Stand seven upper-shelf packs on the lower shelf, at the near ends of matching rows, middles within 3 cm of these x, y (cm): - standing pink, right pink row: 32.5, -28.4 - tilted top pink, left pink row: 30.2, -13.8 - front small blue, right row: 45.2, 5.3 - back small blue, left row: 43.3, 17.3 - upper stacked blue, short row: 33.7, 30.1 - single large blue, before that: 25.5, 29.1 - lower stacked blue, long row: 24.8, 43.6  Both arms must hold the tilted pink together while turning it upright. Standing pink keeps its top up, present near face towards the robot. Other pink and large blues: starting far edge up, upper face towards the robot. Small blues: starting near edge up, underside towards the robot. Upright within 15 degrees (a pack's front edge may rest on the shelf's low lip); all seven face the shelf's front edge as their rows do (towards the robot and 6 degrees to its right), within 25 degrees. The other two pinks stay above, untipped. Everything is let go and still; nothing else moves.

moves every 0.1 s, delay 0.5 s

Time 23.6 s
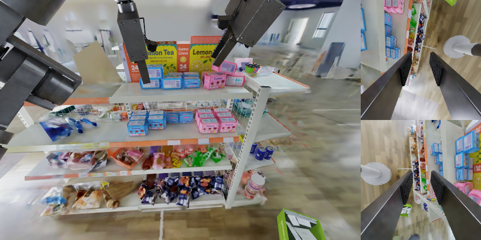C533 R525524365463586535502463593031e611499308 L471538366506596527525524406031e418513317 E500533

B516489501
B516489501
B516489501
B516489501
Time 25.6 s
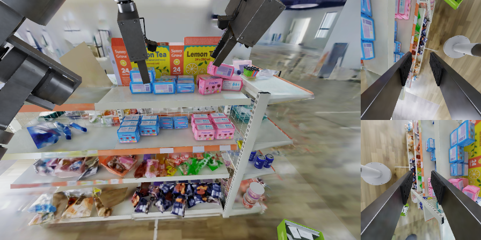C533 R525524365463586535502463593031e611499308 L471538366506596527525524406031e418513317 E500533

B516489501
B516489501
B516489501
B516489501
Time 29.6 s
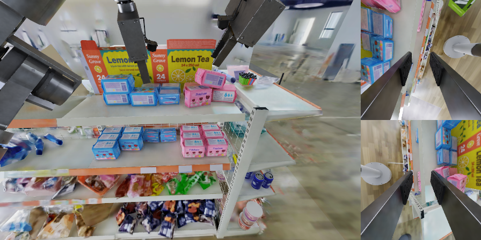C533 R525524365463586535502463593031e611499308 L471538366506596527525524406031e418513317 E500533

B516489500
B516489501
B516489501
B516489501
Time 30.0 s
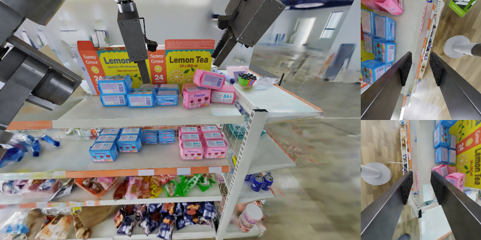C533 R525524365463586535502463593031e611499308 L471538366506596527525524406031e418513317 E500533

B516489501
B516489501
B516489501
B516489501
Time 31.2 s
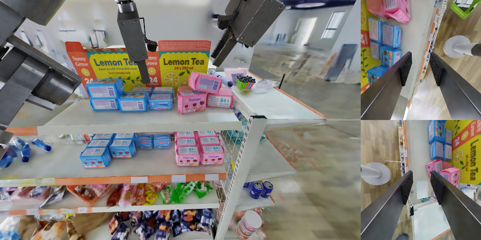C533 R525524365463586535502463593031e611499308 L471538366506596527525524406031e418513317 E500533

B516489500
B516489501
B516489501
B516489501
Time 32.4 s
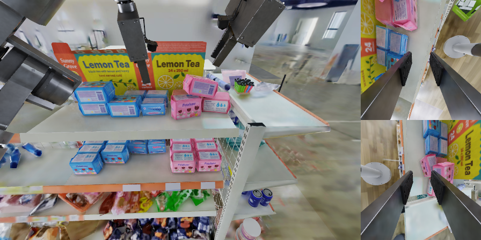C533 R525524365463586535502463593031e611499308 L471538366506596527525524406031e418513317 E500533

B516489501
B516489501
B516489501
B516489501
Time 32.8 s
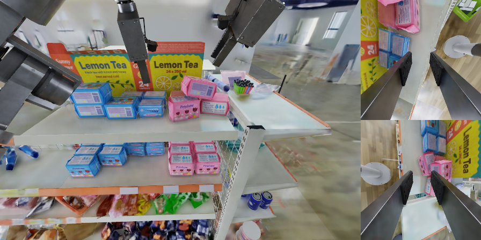C533 R525524365463586535502463593031e611499308 L471538366506596527525524406031e418513317 E500533

B516489501
B516489501
B516489500
B516489500
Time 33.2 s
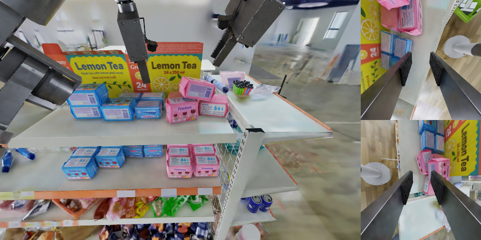C533 R525524365463586535502463593031e611499308 L471538366506596527525524406031e418513317 E500533

B516489501
B517489501
B517489501
B516489501
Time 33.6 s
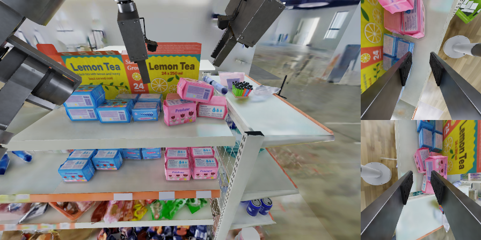C533 R525524365463586535502463593031e611499308 L471538366506596527525524406031e418513317 E500533

B516488501
B516488501
B516489501
B516489501
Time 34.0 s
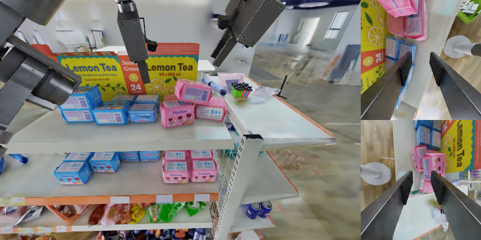C533 R525524365463586535502463593031e611499308 L471538366506596527525524406031e418513317 E500533

B516489501
B516489501
B516489501
B516489501
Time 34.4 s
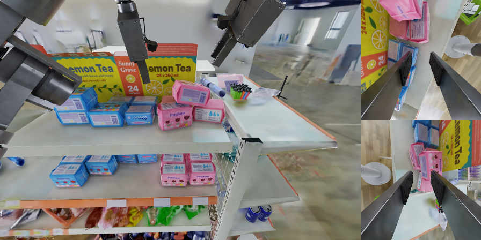C533 R525524365463586535502463593031e611499308 L471538366506596527525524406031e418513317 E500533

B516489501
B516489501
B516489501
B516489500
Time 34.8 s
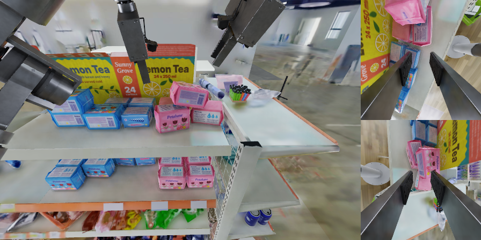C533 R525524365463586535502463593031e611499308 L471538366506596527525524406031e418513317 E500533

B516489501
B516489501
B516489501
B516489501
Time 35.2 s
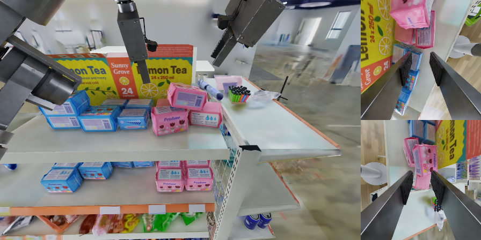C533 R525524365463586535502463593031e611499308 L471538366506596527525524406031e418513317 E500533

B516489501
B516489501
B516489501
B516489501
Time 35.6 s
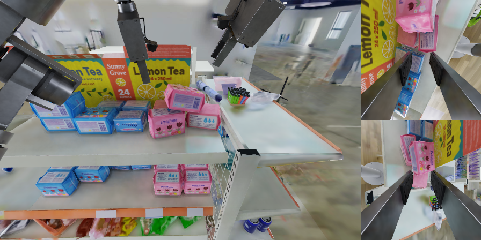C533 R525524365463586535502463593031e611499308 L471538366506596527525524406031e418513317 E500533

B512491500
B508494500
B504497500
hold
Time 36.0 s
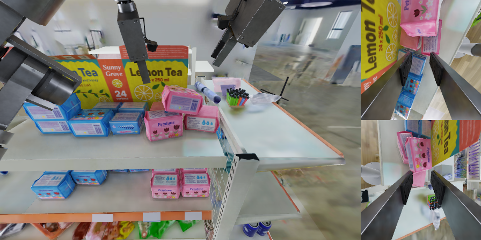C533 R525524365463586535502463593031e611499308 L471538366506596527525524406031e418513317 E500533

hold
hold
R499518507498494505500 L506501499
R498536514495488510500 L513501498501502500500
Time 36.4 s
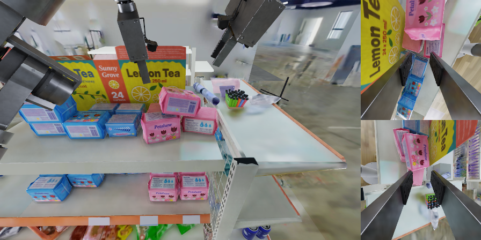C533 R525524365463586535502463593031e611500308 L471538366506596527525524406031e418513317 E500533

R501544518493487511500 L516501497501503500500
R499544517493487511500 L515502497501503501500
R499544517493487512500 L516502497501503501500
R499545517493487512500 L516501498501503501500e508492493
R500526510496493507500 L509500499e503493495
R500507502 L502499499
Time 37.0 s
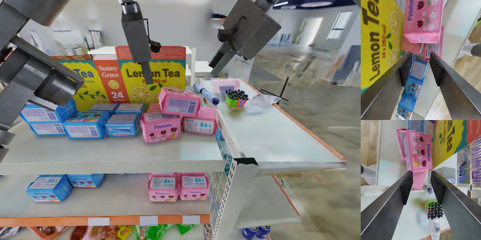C533 R525534369453584527494467594031e617509314 L474539365507596527523525406031e420513317 E500533

hold
hold
hold
R494518507500501499500 L494517507
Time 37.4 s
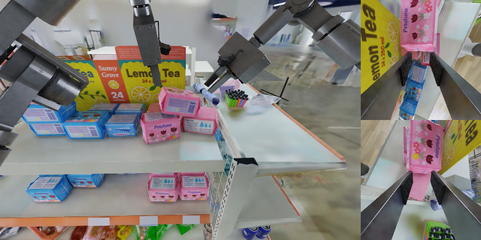C533 R525551375437577509480473594031e623528322 L481540364506596528519526405031e424512315 E500533

R488536513 L488535515
R489536512 L488537514
R491529508 L490530510
R490519504 L497520507e487510507
R489511502 L502514506e494503502
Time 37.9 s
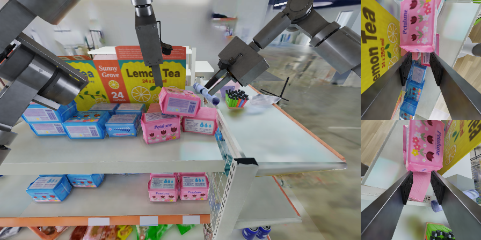C533 R524553376435576508481473594031e624531323 L481540364506596528518527405031e423513316 E500533

R488503499 L507508504
R487498497 L511504503
R487496497 L513503503
R487496497 L513504503
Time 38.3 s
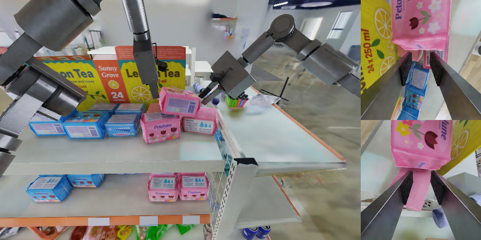C533 R520565380436576509481473595031e622537326 L477553369506596528518527405031e416522322 E500533

R493498497 L508502502
R497499498 L504500501e499496498
R499499499 L502500501e497496499
L502499500
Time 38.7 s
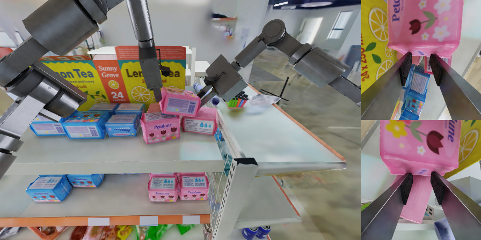C533 R515567380436576508481474595031e619538327 L480557371506596528519526405031e417523322 E500533

R498499499
R498499499
R498499498
R499498498
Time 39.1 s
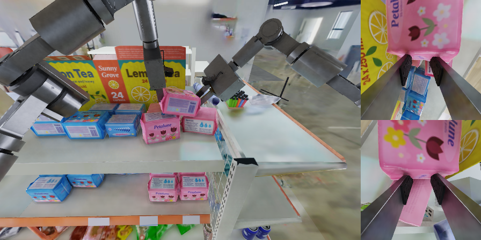C533 R514567380437577509482474595031e617537327 L481557372505596528519527405031e419522321 E500533

R499488495500500500500 L501489497501500498500
R499478491501501500500 L501479494
R500476484503504498500 L501483491502504495500
R501479479504507494500 L501490488504508492500
R502484475505510491500 L500497487505510490500
R503486470507511488500 L500502486506512488500e450519512
R503487468508512487500 L501505486507513486500e449525512
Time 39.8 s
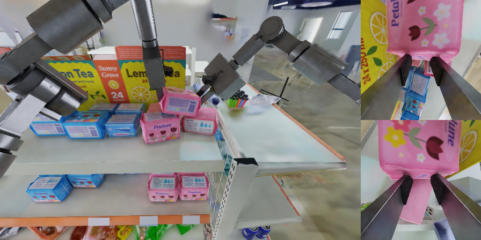C533 R514566380438578509482474595031e617537327 L481557372506596528519527405031e419521321 E500533

R502486468508512488500 L501504485507513486500
R500491481505506493500 L501502492503508492500
R498496494 L501501498500502498500
R498499499 L502500499
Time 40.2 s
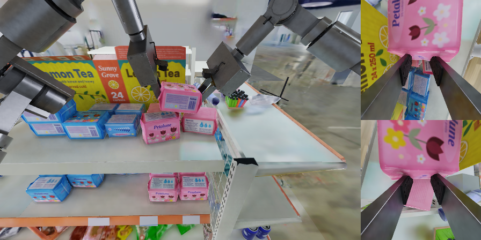C533 R515558370448583522492470595031e619524322 L481551366520592533510532406031e406523324 E500533

hold
hold
hold
hold
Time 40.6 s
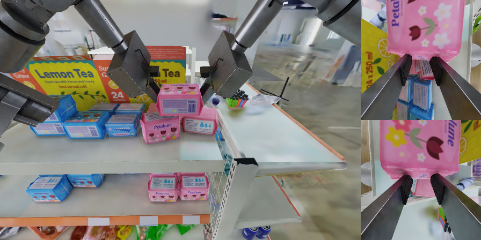C533 R516553360464586535500462593031e616510315 L481553361537586535501538407031e391531327 E500533

hold
B496501500
B491502500
B487503500
B483504500
B482505500
B482506500
B481506500
B481506500
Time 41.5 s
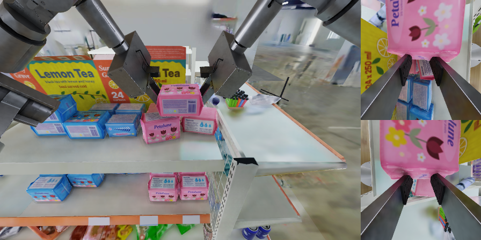C533 R516553360464586535500462593031e616510315 L481553361537586535501537407031e391531327 E500533

B481505500
B482505500
B482505500
B482505500
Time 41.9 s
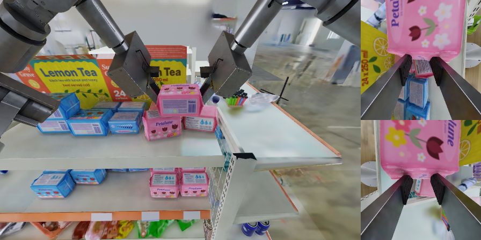C533 R516553360464586535500462593031e616510315 L481553361537586535501537407031e391531327 E500533

B482506500
B481506500
B481506500
B481505500
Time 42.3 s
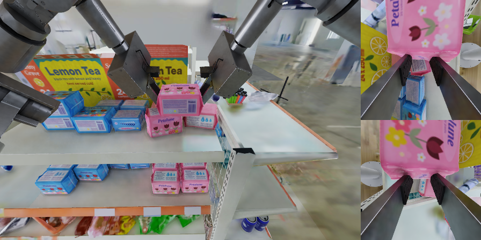C533 R516553360464586535500462593031e616510315 L481553361537586535501537407031e391531327 E500533

B481505500
B482505500
L502499500 B482506500
B482506500
